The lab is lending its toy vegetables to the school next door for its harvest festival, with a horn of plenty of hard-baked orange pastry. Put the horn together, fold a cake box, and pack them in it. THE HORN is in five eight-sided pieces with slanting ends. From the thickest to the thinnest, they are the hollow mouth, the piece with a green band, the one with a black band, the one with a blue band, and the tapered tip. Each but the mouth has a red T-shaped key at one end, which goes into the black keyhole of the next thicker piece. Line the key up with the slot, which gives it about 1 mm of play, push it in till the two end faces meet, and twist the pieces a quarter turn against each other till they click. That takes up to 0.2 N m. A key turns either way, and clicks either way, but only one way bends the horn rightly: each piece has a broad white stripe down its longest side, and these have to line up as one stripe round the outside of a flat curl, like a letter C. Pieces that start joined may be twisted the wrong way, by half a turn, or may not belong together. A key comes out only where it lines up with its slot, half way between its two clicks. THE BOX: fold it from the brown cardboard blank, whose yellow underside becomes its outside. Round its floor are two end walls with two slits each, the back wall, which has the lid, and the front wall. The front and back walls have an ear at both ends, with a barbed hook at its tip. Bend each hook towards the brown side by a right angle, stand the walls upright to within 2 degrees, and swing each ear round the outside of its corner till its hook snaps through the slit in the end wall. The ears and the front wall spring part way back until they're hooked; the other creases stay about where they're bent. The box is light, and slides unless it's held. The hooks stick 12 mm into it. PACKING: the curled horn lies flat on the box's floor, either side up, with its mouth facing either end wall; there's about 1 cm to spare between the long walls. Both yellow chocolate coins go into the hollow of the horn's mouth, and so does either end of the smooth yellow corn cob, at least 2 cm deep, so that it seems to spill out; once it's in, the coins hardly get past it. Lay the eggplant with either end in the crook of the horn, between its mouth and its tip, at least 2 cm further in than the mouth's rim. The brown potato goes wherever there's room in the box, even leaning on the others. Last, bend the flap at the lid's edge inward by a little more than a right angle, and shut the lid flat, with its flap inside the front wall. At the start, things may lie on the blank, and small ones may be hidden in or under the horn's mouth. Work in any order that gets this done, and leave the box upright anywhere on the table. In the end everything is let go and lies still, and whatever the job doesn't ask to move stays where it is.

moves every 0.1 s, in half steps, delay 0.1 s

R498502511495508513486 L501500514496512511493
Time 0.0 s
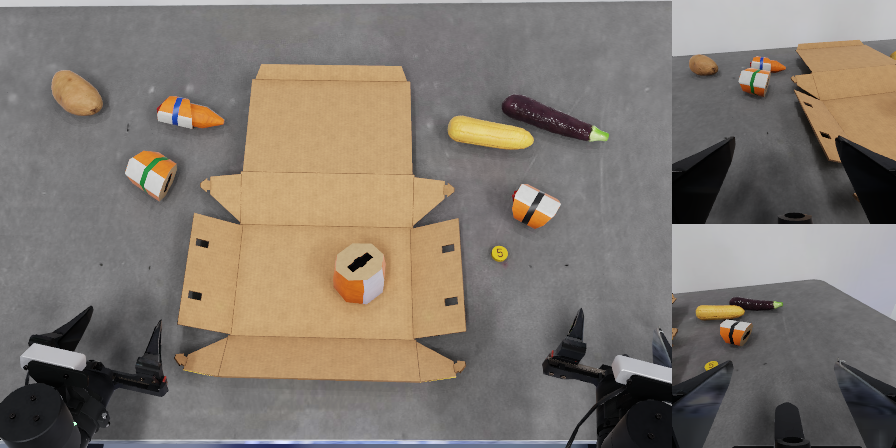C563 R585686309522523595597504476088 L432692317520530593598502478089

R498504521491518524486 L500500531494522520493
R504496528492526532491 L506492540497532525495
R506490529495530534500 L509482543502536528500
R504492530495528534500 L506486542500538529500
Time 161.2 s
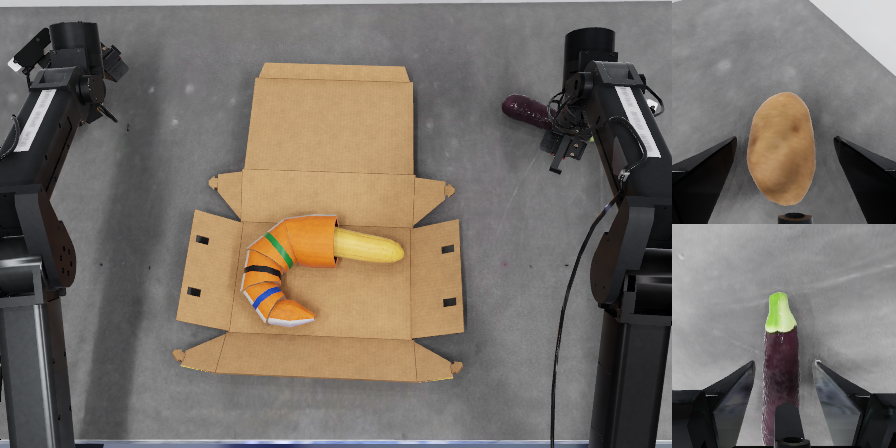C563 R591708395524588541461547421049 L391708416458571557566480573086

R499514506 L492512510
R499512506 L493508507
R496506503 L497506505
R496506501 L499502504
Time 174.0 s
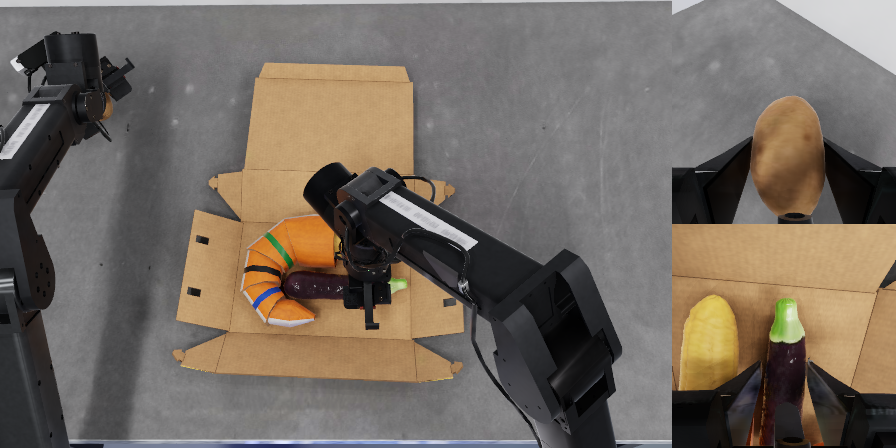C563 R509710329502600501502501400037 L402699407470568566583484554056

L558482466508534509490
L552484473507530507490
R500472500 L556480475507532507490
R500442502 L560482465507534507490
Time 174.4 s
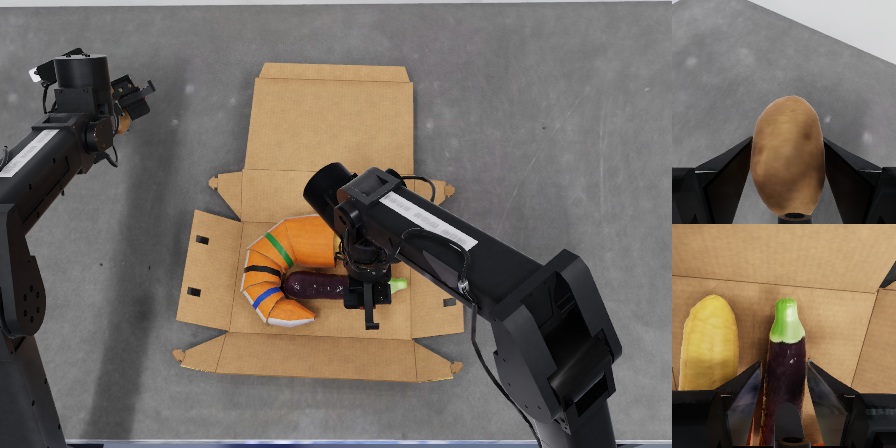C563 R509709329502600501502501400037 L410698401479566572591486539056

R502444500 L553484471505530507490
R509450496500494502500 L558482472507532507490
R515454495503488504500 L558484464507536507490
R512460498503490504500 L553484469505530505490
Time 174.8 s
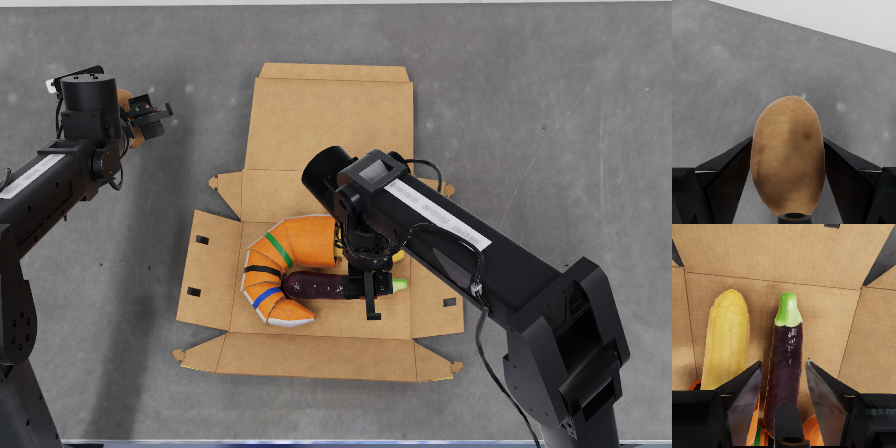C563 R509700329500600503506503400037 L419696393490564576597490522056

R514468499505482507528 L557482470507532507490
R522478498508474509528 L562484461508534509490
R517480503508478509516 L555486467505530505490
R516480507510476510500 L557482468505532505490
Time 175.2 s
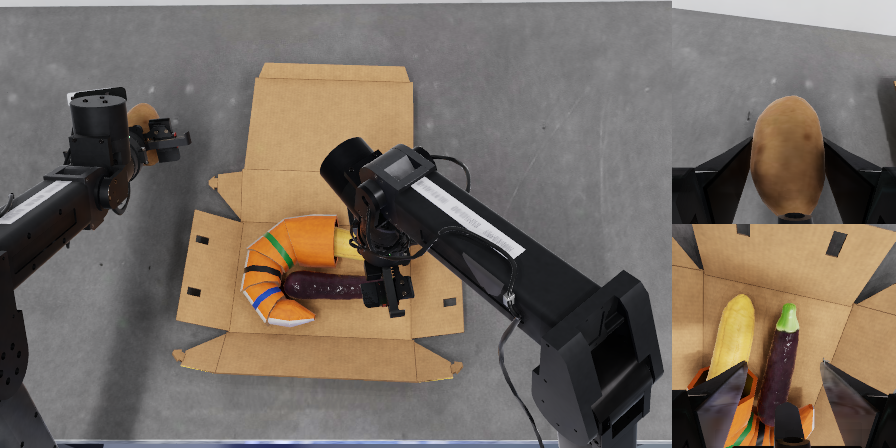C563 R512695329496600506516506401063 L427695388499562578600493506056

R519484504511470512500 L560482462507536507490
R517484503511474512500 L555486467505532507490
R516482507513474512500 L556484466507532507490
R518482507513468514500 L561486459507536507490
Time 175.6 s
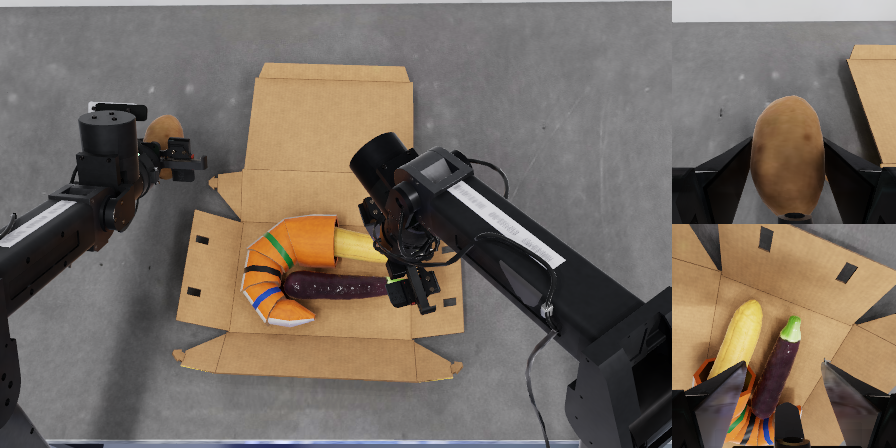C563 R517693329489599510530513405064 L436693382510561578599497489056

R513484505513474512500 L554486465505532505490
R518482507513474512500 L556484464505532505490
R520482506515468513500 L560486455505534507490
R515482505513474512500 L555490460505532505490
